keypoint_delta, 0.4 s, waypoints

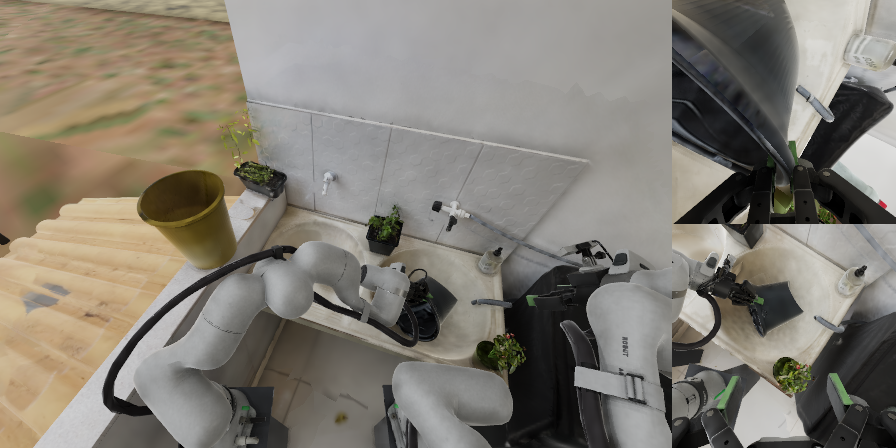R 524 633 316, -14 89 44, 96 0 30, 91. L 370 1015 497, 82 58 3, 53 -77 36, 15. Camera 1072, 0 75 66, 100 0 0

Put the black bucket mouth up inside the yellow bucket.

R501501500498498499498500499 L497479499492512494508489505
